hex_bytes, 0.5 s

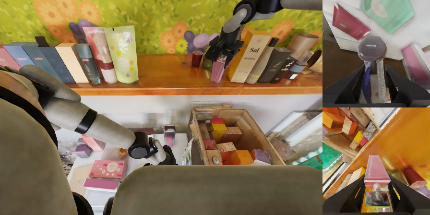R 247 241 485, 12 98 13, -72 0 70, 48. L 56 565 198, 47 87 17, -35 0 94, 50. Base. Camera 671, 0 72 69, 100 0 0

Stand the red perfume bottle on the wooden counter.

80A7FF80280180B8052FB8027E78098108007F5862800800800
